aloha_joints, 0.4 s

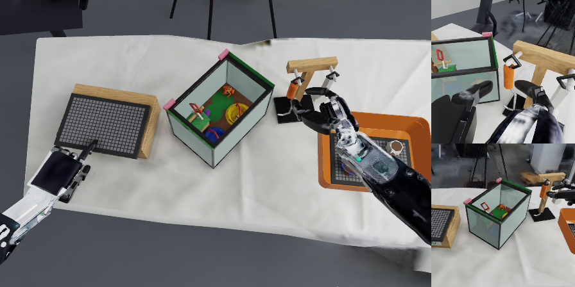R joints -58 -53 64 -82 -62 22 -23, 504 -155 167, 64 66 -40, 71 -70 -1, 30, tips 20 0 148, 13 52 147, 0 30 93, -13 21 91, -33 33 92. L joints -1 71 -30 -104 -42 21 14, 358 299 56, 66 -41 -63, 53 -34 78, 73, tips 19 -11 149, 28 79 137, 28 31 78, 40 30 74, 52 31 72. Camera 143 -19 770, 37 5 -93, 12 -99 0
[-0.024, 1.234, -0.527, -1.822, -0.737, 0.364, 0.237, 0.78, 0.019, -0.011, 0.149, 0.028, 0.079, 0.137, 0.028, 0.031, 0.078, 0.040, 0.030, 0.074, 0.052, 0.031, 0.072, -1.005, -0.928, 1.111, -1.436, -1.083, 0.389, -0.404, 0.32, 0.020, 0.000, 0.148, 0.013, 0.052, 0.147, 0.000, 0.030, 0.093, -0.013, 0.021, 0.091, -0.033, 0.033, 0.092]

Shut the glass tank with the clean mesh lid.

[0.013, 1.254, -0.523, -1.845, -0.728, 0.372, 0.245, 0.81, 0.019, -0.011, 0.149, 0.028, 0.079, 0.137, 0.028, 0.031, 0.078, 0.040, 0.030, 0.074, 0.052, 0.031, 0.072, -0.984, -0.972, 1.105, -1.492, -1.092, 0.387, -0.418, 0.39, 0.020, 0.001, 0.148, 0.013, 0.052, 0.146, 0.000, 0.030, 0.093, -0.013, 0.021, 0.091, -0.033, 0.033, 0.092]
